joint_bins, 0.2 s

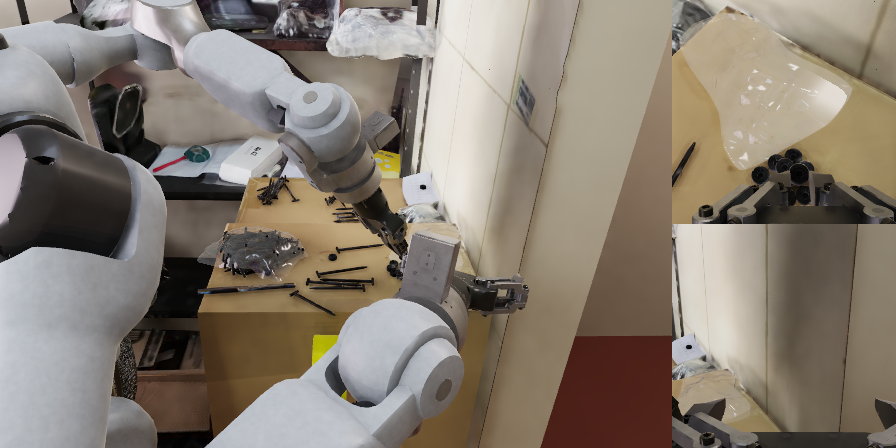R joints -104 58 70 133 43 -32 -22, 425 -334 198, 93 28 -24, 28 -96 -1, 102. L joints -25 -86 71 -90 -150 4 -75, 513 -155 95, 53 -8 -84, -16 -99 0, 14. Camera -141 -630 595, 63 60 -49, 69 -72 1

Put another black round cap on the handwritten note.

128 128 128 128 128 128 128 255 128 130 128 129 128 131 130 0
